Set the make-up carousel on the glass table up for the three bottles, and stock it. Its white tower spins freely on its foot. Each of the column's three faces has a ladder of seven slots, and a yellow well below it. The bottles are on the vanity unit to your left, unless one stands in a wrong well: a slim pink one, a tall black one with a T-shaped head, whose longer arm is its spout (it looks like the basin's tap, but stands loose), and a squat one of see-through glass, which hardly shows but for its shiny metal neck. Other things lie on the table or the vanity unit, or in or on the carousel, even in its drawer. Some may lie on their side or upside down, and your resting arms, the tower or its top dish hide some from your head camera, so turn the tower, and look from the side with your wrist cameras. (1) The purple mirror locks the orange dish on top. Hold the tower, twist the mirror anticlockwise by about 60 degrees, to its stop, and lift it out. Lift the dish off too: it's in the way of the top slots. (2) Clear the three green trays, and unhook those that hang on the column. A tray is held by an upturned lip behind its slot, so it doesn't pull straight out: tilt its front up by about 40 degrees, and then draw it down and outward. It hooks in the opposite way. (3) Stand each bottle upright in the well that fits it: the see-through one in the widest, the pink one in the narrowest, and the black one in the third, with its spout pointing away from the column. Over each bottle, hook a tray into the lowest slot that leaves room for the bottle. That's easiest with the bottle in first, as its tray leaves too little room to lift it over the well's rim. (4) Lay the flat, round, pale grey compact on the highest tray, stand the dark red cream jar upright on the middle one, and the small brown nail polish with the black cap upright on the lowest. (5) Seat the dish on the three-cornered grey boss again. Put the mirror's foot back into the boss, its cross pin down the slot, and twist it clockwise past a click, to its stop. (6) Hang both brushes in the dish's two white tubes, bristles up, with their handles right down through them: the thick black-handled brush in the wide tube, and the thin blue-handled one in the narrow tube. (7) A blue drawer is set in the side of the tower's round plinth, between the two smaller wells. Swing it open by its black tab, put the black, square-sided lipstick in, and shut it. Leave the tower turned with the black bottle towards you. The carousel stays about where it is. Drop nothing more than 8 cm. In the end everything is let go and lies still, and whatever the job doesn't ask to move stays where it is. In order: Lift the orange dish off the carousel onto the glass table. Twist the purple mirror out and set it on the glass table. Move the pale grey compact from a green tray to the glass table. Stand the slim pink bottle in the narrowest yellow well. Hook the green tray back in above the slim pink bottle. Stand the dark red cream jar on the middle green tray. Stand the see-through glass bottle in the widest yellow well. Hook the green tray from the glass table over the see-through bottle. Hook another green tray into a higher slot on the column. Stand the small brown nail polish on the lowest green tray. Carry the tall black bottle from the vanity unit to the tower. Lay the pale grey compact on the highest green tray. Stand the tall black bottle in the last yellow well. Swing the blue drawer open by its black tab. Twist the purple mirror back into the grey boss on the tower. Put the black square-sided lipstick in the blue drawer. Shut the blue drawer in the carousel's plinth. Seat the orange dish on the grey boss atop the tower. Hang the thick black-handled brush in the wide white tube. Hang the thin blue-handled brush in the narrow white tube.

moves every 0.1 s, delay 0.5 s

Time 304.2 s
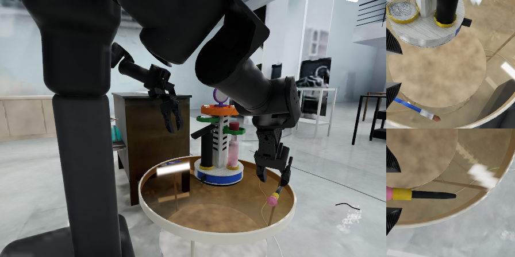C512 R567579398528586544584500446044e496480327 L480556476525590463416539538035e392465523

R505497499 L481525492508507499500
R504498499 L488514494504504499500
R503499499 L491511496504503499500
R502500499 L491512497505504499500
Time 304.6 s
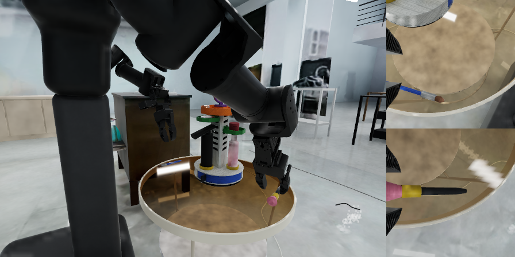C512 R566583396529586542582500443044e495482328 L472566475525594475423535553035e390467521

L489513495504504500500
L491511497504503500500
L493509498503502500500
L493508498502502500500
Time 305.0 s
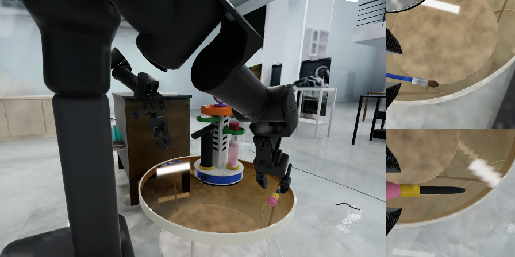C512 R567582396529586542582500443044e495481328 L467574473525595482428531562035e389470520

L494508499503502500500
L494508498503502500500
L494507497502502500500
L495505499
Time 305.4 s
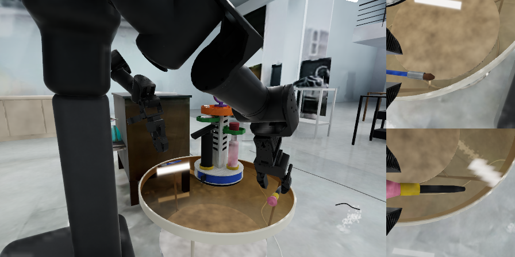C512 R567582396529586542582500443044e495481328 L464578472526596488432527568035e389471518

L497503500
L499502500
hold
hold
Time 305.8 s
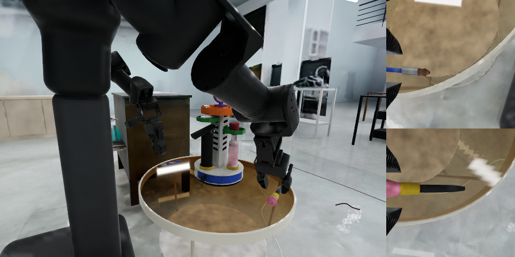C512 R567582396529586542582500443044e495481328 L463581472527596491434525571035e388473518

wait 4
R501503502 L500504499
R502507504 L501508499
R502513507 L503514498
R503516507 L504517499
R503515506500500501500 L502516499
R502510504 L501512500
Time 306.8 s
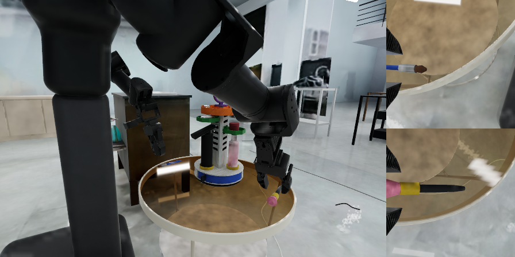C512 R568582396530586542582500443044e495482328 L462582472526596491434525571035e389473517

R502508503 L501509499
R501507503 L501508499
R501508503 L501507499
R502507503 L501507499
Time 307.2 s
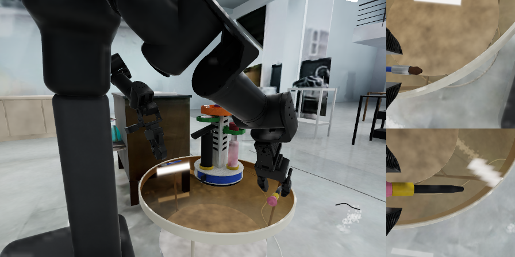C512 R569587399530586542582500443044e495483334 L463587471527596491434525571035e391476515

R501506502 L501507499
R501505501 L501506499
R500505501 L500504499
R500503501500500501463 L500502500501500500465
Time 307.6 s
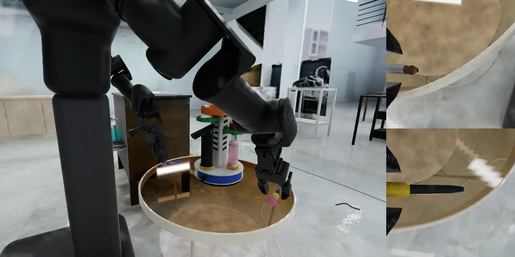C512 R570590400529586542582500443044e496485338 L464591471527596491434525571035e392478514

R500501501500500501463 L499501500501500500465
R500500500500500500472 L499501500500500500473
R499501500500499500489 L499500500500500500488
R498501500500499500489 L499500500500500500488
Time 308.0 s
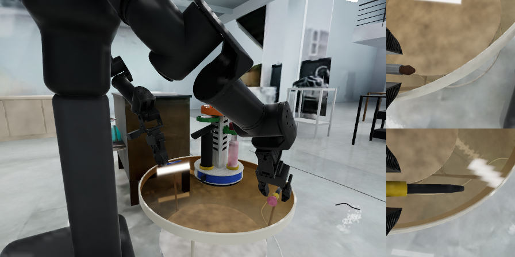C512 R571592401529586542582500442044e496485342 L465593471527596491434525571035e393479513

R498501499500500500489 L499500500500500500488
hold
hold
hold
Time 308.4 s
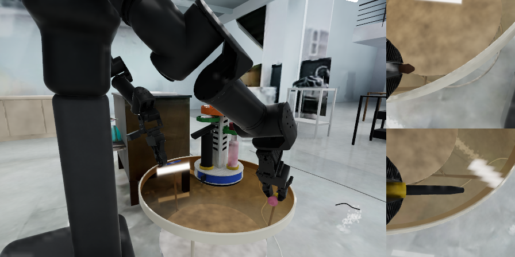C512 R571593401529586542582501443019e497485343 L465594470527596492434525571013e393480512

hold
hold
R500496499 L499496500
R500491499 L499491500
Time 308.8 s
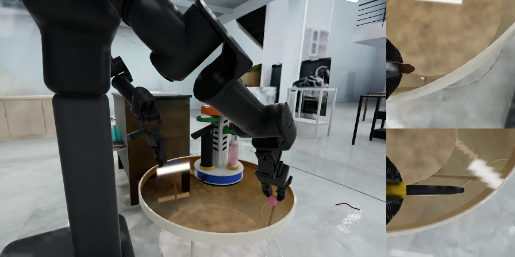C512 R571593402529586542582500443019e497485343 L465594470527596492434525571013e393480512

R500480500501498498490 L503480501498500501490
R499472501502496497490 L507470502496499501490
R497467499505491492490 L518458505491496502490
R496465499507487488490 L524452504486494504490
R492468495507486488490 L531449508484494503490
R491467497508486488490 L530449508484494503490
R492467496508486488490 L530453510485492503490
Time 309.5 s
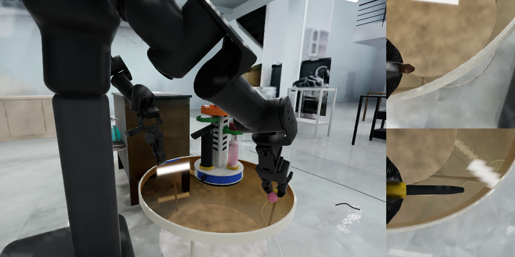C512 R570588401529585543583500444020e496484336 L464589469525596489434525570013e392477514

R492468495507486488490 L531455509485491503490
R493469496506487488490 L531458510486490503490
R493470496506487487490 L532460510486489502490
R493471496507487487490 L534461509486489500490
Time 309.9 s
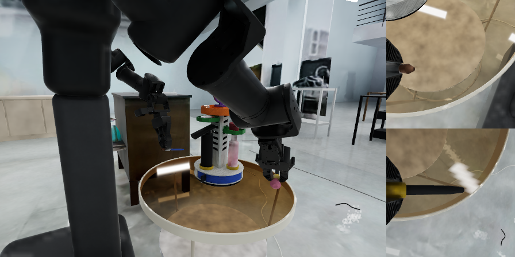C512 R569574400534575557590490458020e493479321 L471571469521593470427535558013e394470520

R493474494506487487490 L534461508487488499490
R495479493504489488490 L532464507490488498490
R496483495504491490490e495501497 L528468506492489497490
R497485496503492491490e496503499 L524471505493491497490e498501499
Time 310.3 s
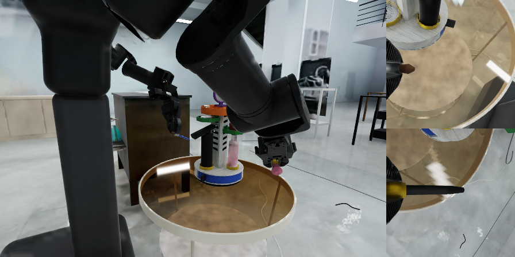C512 R567560399534562571594477475020e491474311 L482553471521585452418542539013e397466522

R497486497503493491490 L524471504494491497490e499502499
R496485498504492490490 L524471501493491498490
R497486497504492490490 L523471499492491498490
R498487497503493490490 L524470500492491497490
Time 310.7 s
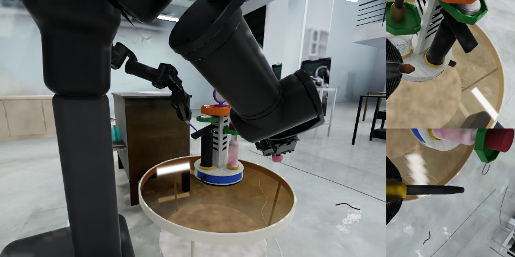C512 R564549398530550581592461489020e489471308 L494539473531576442414548516013e398465523

R499486499502493489490 L524468499492492497490
R498487499502493490490 L523469499493492498490
R499487500502493490490 L524469497492493498490
R499487499502493489490 L524467495491493498490
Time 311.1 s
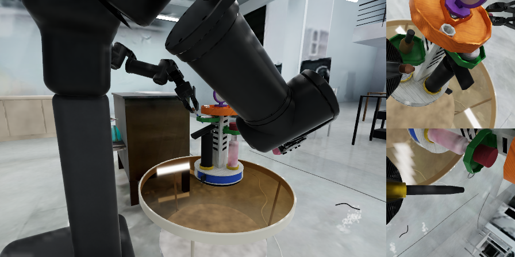C512 R561543396526541587586449498020e489472308 L503528475541569440414551500013e398465523

R499487500502493489490 L523469496491494498490
R499489500501493489490 L522468494490495500490
R499489500501493488490 L523468492489495501490
R500490500501494489490 L521471492490496501490
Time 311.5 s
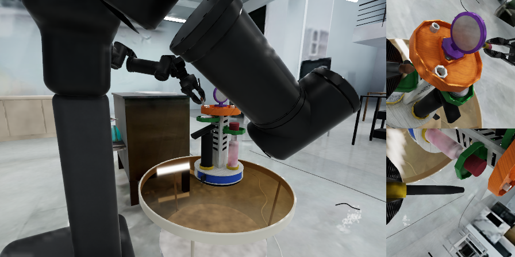C512 R560538396522535591578437505020e490472309 L512517474550561438416552484013e399465523

R500490501501493488490 L521472490488498502490
R498489502500492487490 L522471488486499504490
R501490502500495490490 L518477491489499503490
R499489502500494488490 L517481490488500504490
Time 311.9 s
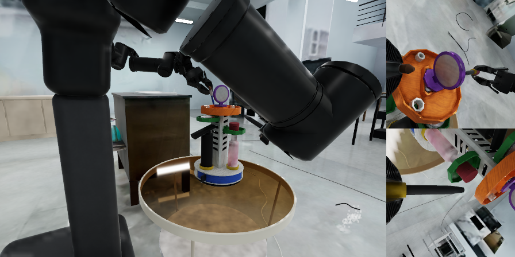C512 R558534395517530594566426512020e492472312 L521505472555552434418548469013e402465522

R496488502499491484490 L519483486485501506490
R497486503498490482490 L520485483483502507490
R498486504498491482490 L518489484483502508490
R497487505497492482490 L517493485483502508490
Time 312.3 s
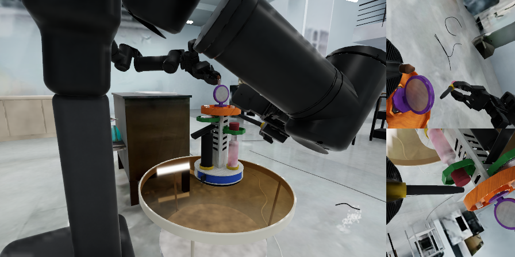C512 R557530395512528595551416518020e495471314 L529495467555542428417538459013e409468520

R496489505496492483490 L516493485484503507490e524512479
R496493503498494490490 L510496492490502504490
R496493504498495489490 L506502496494501502490
R495493505495493485490 L504508498496500502490
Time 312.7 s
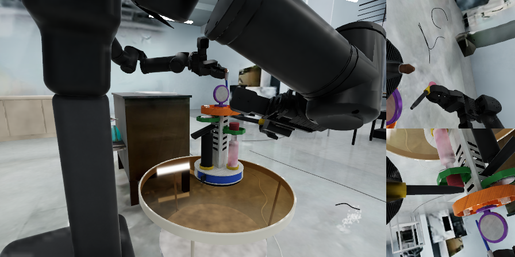C512 R555527396506528596528407525019e496469312 L535489461550530419414520454013e418471516

R494490507495492484490 L503508496497500501490
R495490507496494485490 L501506499
R495492505497496489490 L500504500
R495494504497496491490
